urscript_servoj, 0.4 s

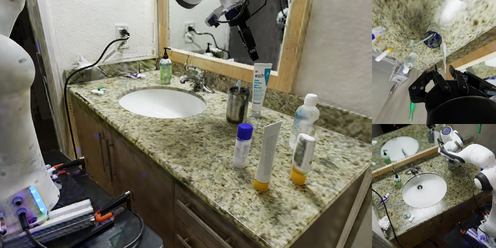R joints 5 21 -15 -96 -22 131 57, 705 -168 222, 23 -41 -88, 81 58 -6, 43. Camera -89 -585 377, 67 60 -43, 68 -74 2
servoj([0.0895, 0.3607, -0.2623, -1.6796, -0.3771, 2.2809, 0.9942])
rq_move(129)

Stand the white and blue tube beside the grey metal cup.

servoj([-0.1182, 0.5581, -0.1411, -1.2841, -0.0496, 1.9950, 0.5418])
rq_move(127)
